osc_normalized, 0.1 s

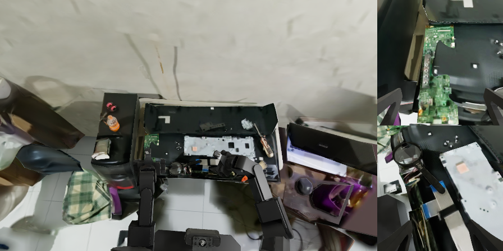R 466 -66 78, 25 66 -71, 94 -34 2, 68. L 452 248 85, 71 10 -70, 11 -99 -4, 99. Camera 54 39 1254, 46 3 -89, 7 -100 1

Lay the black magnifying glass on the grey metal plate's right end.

[0.003, 0.061, 0.002, -0.030, 0.006, 0.099, -0.27, 0.004, 0.001, 0.002, -0.001, 0.043, 0.005, -0.99]
